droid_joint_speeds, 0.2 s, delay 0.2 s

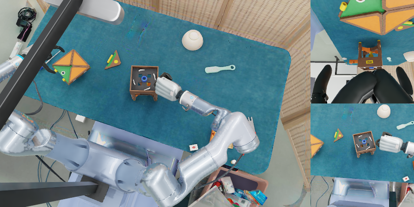R joints 59 -63 -2 -85 -122 59 -36, 412 -101 223, 47 13 -87, -21 98 3, 33, tips -22 89 120, -41 115 146, -39 76 93, -50 75 74, -64 75 60. L joints -23 -42 2 -95 91 53 -40, 339 392 212, 6 -76 -65, 100 7 0, 97, tips 18 70 143, 31 155 150, 30 72 85, 43 78 70, 57 75 56. Camera 7 -193 1224, 28 10 -95, 34 -94 0

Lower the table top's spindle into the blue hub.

[-0.10, 0.26, -0.14, 0.16, -0.10, 0.28, 0.33, 0.63, 0.000, 0.000, 0.000, 0.000, 0.000, 0.000, 0.000, 0.000, 0.000, 0.000, 0.000, 0.000, 0.000, 0.000, 0.000, 0.27, -0.20, -0.06, -0.34, -0.68, 0.18, 0.73, 0.04, 0.000, 0.000, 0.000, 0.000, 0.000, 0.000, 0.000, 0.000, 0.000, 0.000, 0.000, 0.000, 0.000, 0.000, 0.000]
